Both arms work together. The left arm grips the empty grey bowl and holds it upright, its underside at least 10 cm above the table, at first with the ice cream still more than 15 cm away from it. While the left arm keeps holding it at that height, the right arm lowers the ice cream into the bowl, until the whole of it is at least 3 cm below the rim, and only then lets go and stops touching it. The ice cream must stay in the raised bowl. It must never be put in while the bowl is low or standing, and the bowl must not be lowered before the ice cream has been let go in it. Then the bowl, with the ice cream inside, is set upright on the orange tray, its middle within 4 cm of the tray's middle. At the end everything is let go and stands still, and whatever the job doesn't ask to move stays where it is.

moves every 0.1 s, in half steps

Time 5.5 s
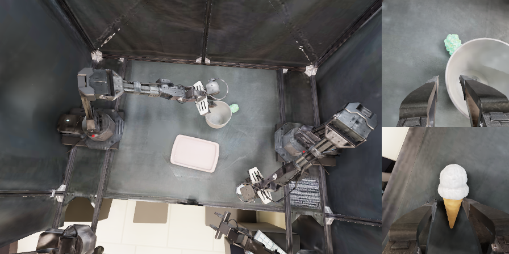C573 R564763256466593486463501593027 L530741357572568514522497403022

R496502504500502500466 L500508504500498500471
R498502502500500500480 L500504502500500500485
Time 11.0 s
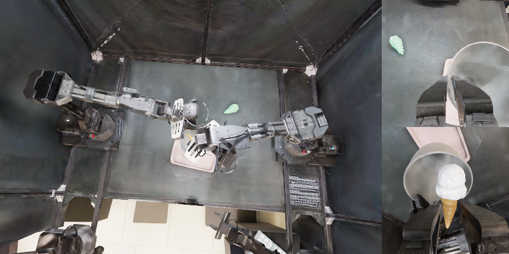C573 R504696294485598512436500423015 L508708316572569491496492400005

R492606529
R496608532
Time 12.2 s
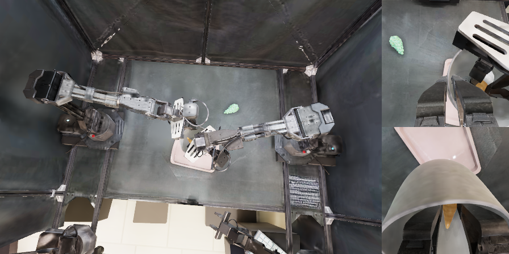C573 R504721298484598512436499423015 L508708316572569491496492400005

R503510512500504498511
R503508510500504498507
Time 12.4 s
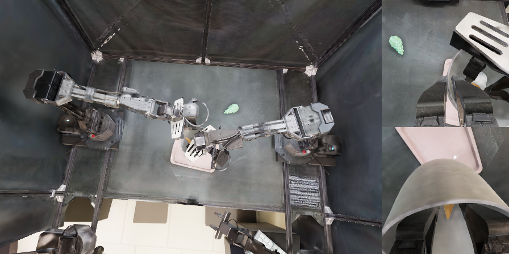C573 R504722299485598512435499424024 L508708315572569491496492400005

R502506504
R500504502
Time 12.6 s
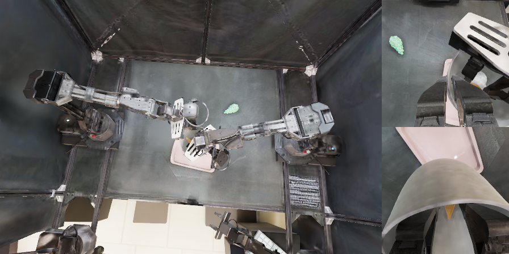C573 R504722299485598512435499424024 L508708315572569491496492400005

hold
R500482500
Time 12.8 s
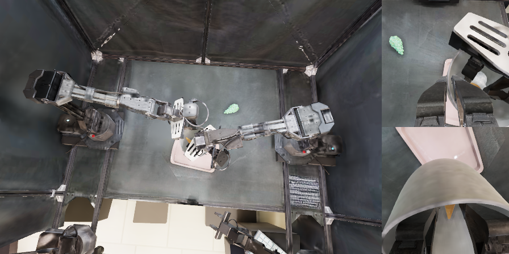C573 R504722299485598512435499424024 L508708315572569491496492400005

R500460500
R502422498
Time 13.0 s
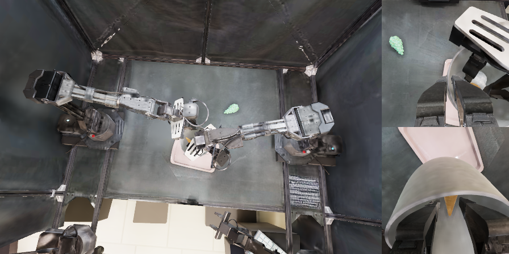C573 R504718299486598512434500425024 L508708315572569491496492400005

R504394496
R517382483
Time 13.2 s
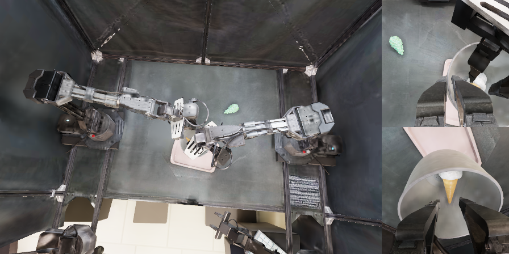C573 R505710299487598512433500425024 L508708315572569491496492400005

R528380472
R548406448
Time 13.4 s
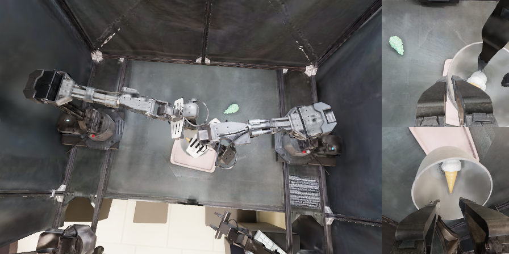C573 R508701298487598512433500426024 L508708315572569491495492400005

R565436429
R563462429
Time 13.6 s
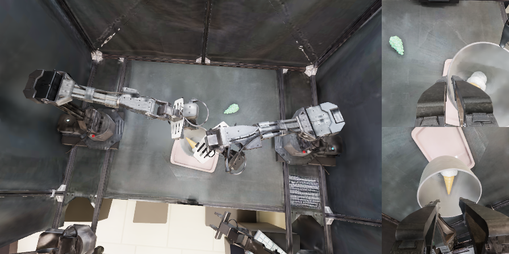C573 R513695292486598512433499426024 L508708315572569491495492400005

R556484442
R532496466
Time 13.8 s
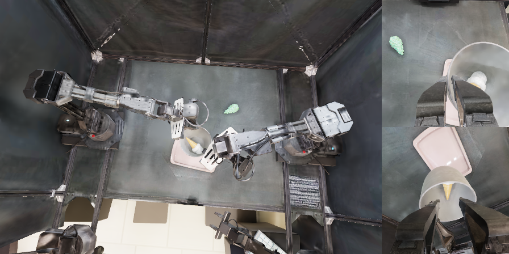C573 R518694288486598512434499425024 L508708315572569491495492400005

R513498483
R504500494
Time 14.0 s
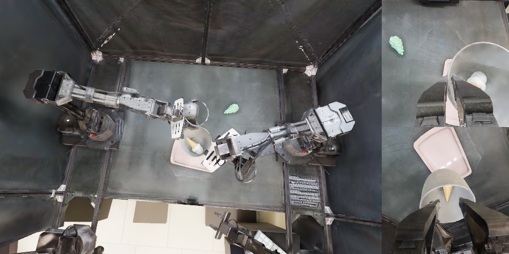C573 R519694287486598512434499425024 L508708315572569491495492400005

R504500494
R502500494
R501500492
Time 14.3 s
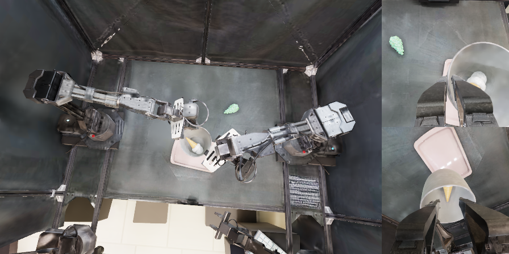C573 R519694287486598512434500425024 L508708315572569491495492400005

R502500494
hold
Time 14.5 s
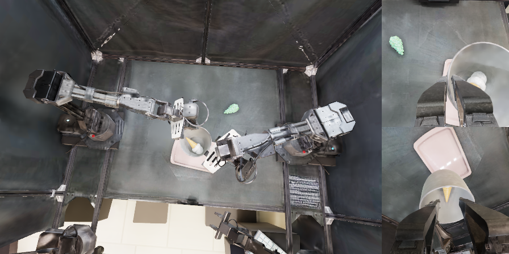C573 R519694287486598512434500425024 L508708315572569491495492400005

hold
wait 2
L498524498
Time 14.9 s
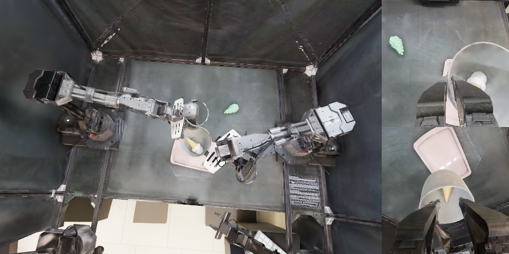C573 R519694286486598512434500424024 L508708315572568491495492400005

L496548494
L492586495498498502495
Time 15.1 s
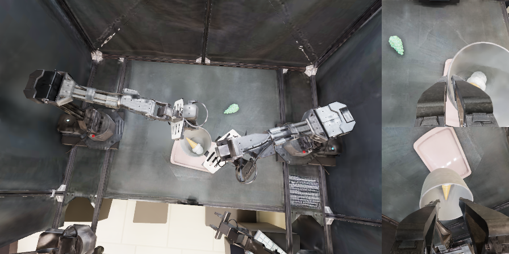C573 R519694286486598512434500424024 L508712315573568491496492400005

L491614493496496502495
L493618492496496504495
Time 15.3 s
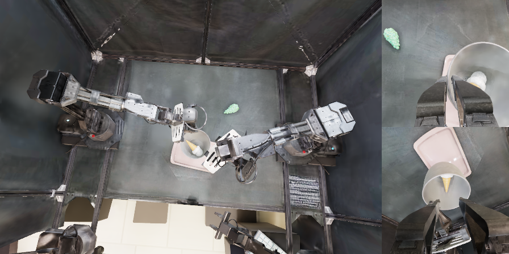C573 R519694286486598512434500424024 L507722315573568492498491400005

L494612494496498504495
L494592494
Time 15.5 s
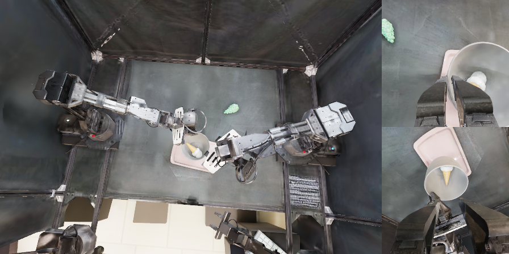C573 R519694286486598512434500424024 L507730315572568492498490401005

L492578497498498502495
L492560499
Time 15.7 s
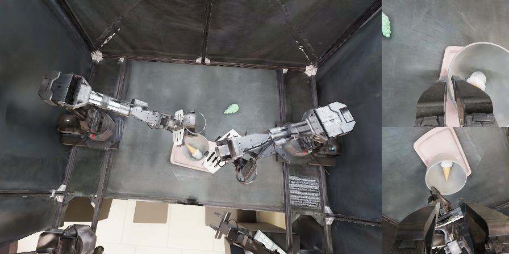C573 R519694286486598512434500424024 L507736315573568492500489401005

L492546499
L492532499
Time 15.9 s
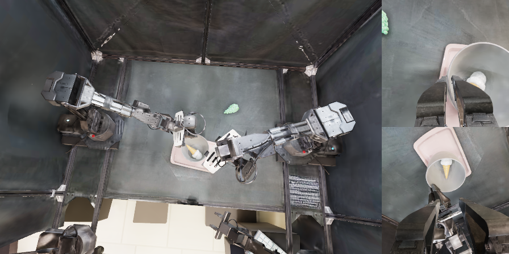C573 R519694286486598512434500424024 L507739315573568492499489401005

L492520501
L492514501
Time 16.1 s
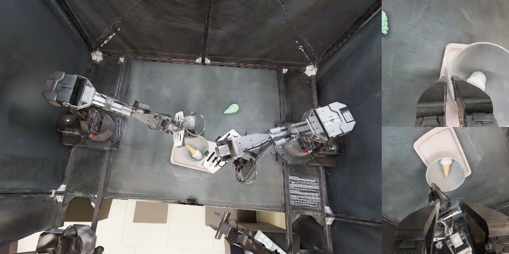C573 R519694286486598512434500424024 L508739315573568492499489401005

L492512501
L492514501500498504519
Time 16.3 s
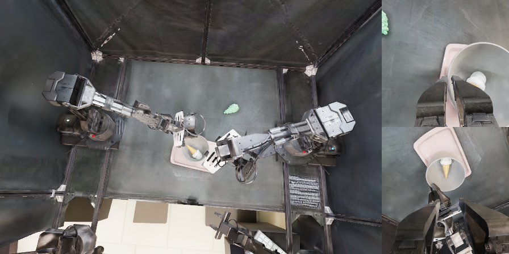C573 R519694286486598512434500424024 L508739315573568492499489401007

L492514499500498504519
L492512499500500502514
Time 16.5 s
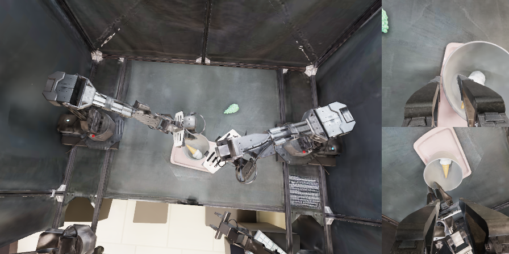C573 R519694286486598512434500424024 L507740315573568492500489401022

L494508498
L496504498
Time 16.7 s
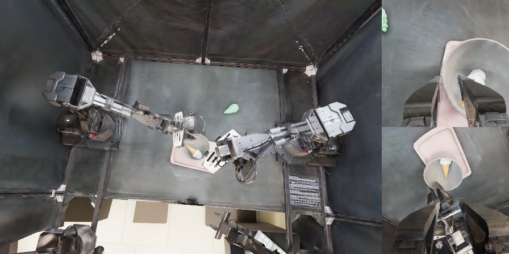C573 R519694286486598512434500424024 L507740315572569492499489401023

hold
hold
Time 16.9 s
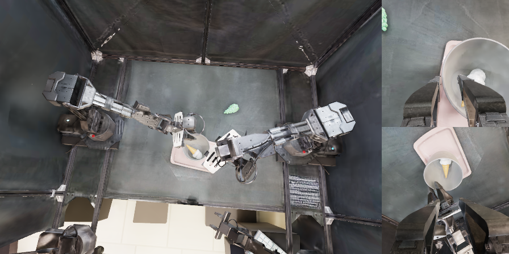C573 R519694286486598512434500424024 L507741315572569492500489401023

L486476501500500500510
L474452500500500500510
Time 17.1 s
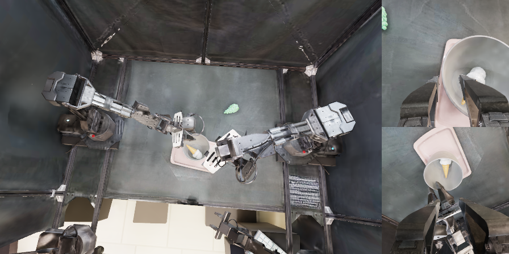C573 R519694286486598512434500424024 L505740315572569493499491400030

L442418500498498500517
L416402500494496498512
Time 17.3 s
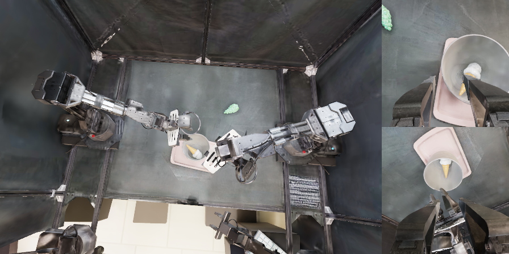C573 R519694286486598512434500424024 L500733315571570493499491400041

L414416500494496498507
L422440500
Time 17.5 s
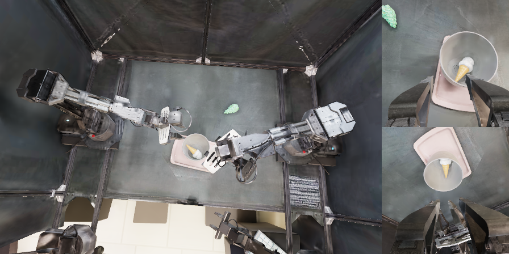C573 R519694286486598512434500424024 L492725315572569492500489401044

L452470501
L478488502
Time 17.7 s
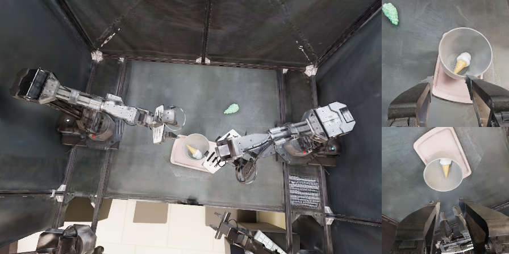C573 R519694286486598512434500424024 L488723315572569492500488401045

L494496502
hold
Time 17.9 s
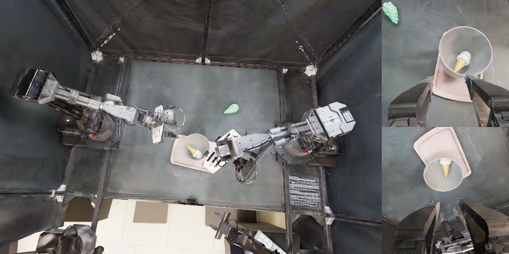C573 R519694286486598512434500424024 L488723315572569492500488401045

L500496502
L500496502
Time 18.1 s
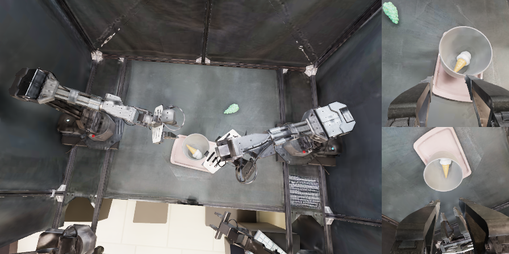C573 R519694286486598512434500424024 L488723315572569492500488401045

hold
hold
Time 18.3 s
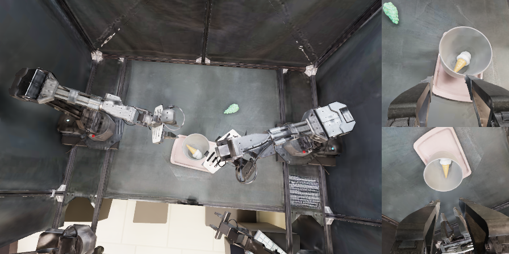C573 R519694286486598512434500424024 L488723315572569492500488401045

hold
hold
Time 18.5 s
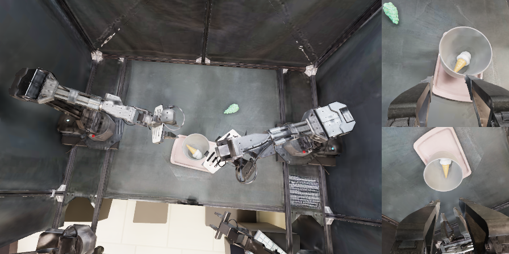C573 R519694286486598512434500424024 L488723315572569492500488401045

hold
hold
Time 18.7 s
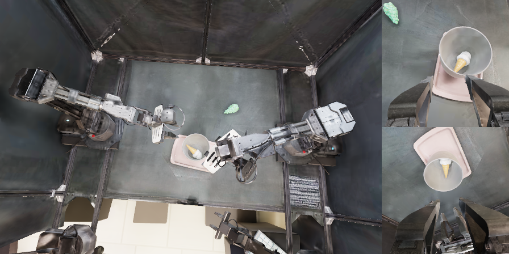C573 R519694286486598512434500424024 L488723315572569492500488401045

hold
hold
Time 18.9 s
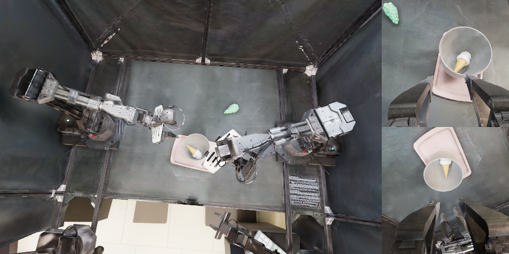C573 R519694286486598512434500424024 L488723315572569492500488401045

done
